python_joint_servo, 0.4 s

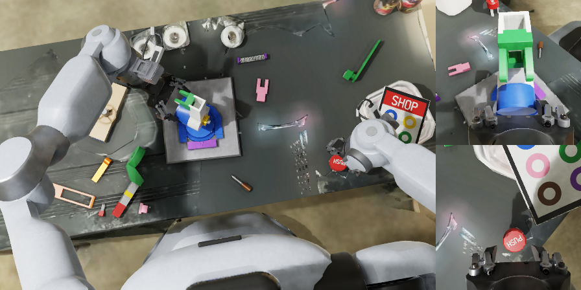R joints -64 28 -11 102 136 -3 56, 247 -339 86, 0 1 -100, -79 -61 0, 61. L joints 8 -71 51 -45 -5 -21 69, 442 25 122, -35 -45 -82, -80 61 0, 64. Camera 118 1 1500, 16 -3 -99, -18 -98 0
right.servo_j([-1.108, 0.491, -0.193, 1.784, 2.382, -0.054, 0.976])
right.gripper.move(0.061)
left.servo_j([0.132, -1.235, 0.894, -0.791, -0.096, -0.368, 1.205])
left.gripper.move(0.064)

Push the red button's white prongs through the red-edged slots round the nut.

right.servo_j([-1.095, 0.546, -0.218, 1.696, 2.344, -0.081, 0.941])
right.gripper.move(0.062)
left.gripper.move(0.022)
